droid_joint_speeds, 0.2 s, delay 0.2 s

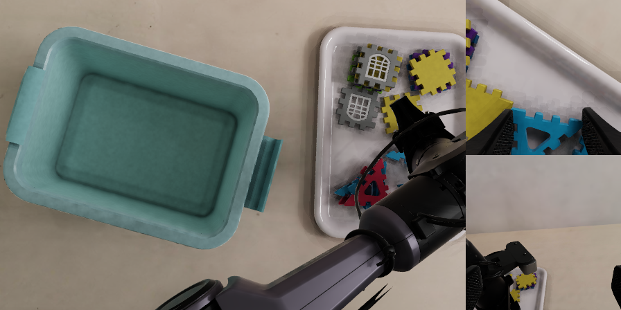R joints -3 -1 0 5 12 2, 188 -281 225, 99 11 -12, 9 -99 -12, 100. L joints -60 147 -127 1 57 -2, 309 -181 26, 17 -25 -95, -82 -57 1, 52. Camera 264 103 729, 5 -6 -100, 3 -100 7

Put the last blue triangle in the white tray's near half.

[0.00, 0.00, 0.00, 0.00, 0.00, 0.00, 0.00, 0.00, -0.01, 0.01, 0.00, 0.00, 0.01, 0.55]
